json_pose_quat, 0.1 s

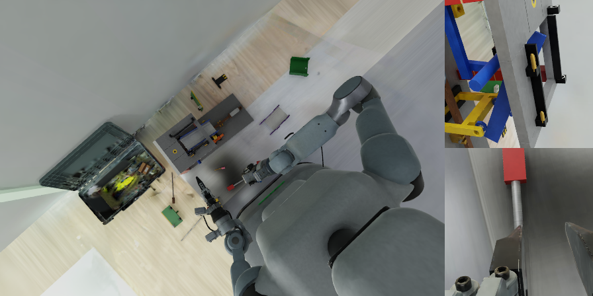R 163 42 89, 11 50 -86, 98 -19 1, 28. L 304 195 279, 93 -14 -34, 31 -20 93, 101. Camera 294 68 1283, 4 -4 -100, -68 -74 0
{"right": {"position": [0.163, 0.042, 0.089], "rotation": [0.167, -0.743, -0.613, -0.209], "gripper": 0.028}, "left": {"position": [0.304, 0.195, 0.279], "rotation": [0.405, 0.659, 0.484, 0.409], "gripper": 0.101}}

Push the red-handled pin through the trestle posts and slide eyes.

{"right": {"position": [0.157, 0.042, 0.084], "rotation": [0.166, -0.742, -0.615, -0.208], "gripper": 0.029}, "left": {"position": [0.305, 0.195, 0.279]}}
